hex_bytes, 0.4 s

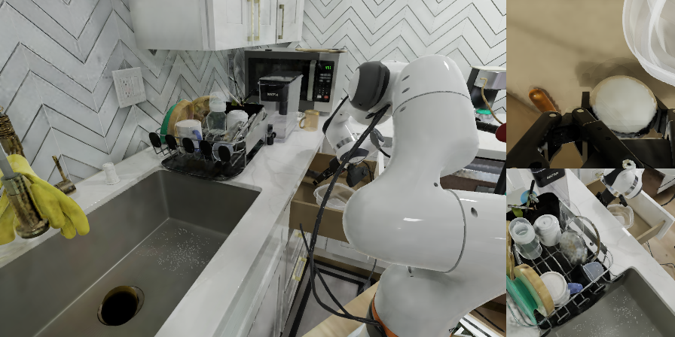R 297 598 1034, -43 80 42, -70 1 -72, 58. Camera 426, 0 46 89, 100 0 0

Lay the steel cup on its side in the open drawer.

7FD8017FD814802806CC6
